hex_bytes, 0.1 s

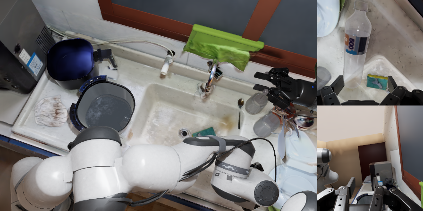R 298 709 363, -97 -14 21, 20 13 97, 40. L 315 1072 151, 8 95 30, -90 20 -40, 86. Camera 1193, 0 93 37, 100 0 0

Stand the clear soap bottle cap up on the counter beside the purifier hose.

8008008008008008008C38527D88187E17F784706A
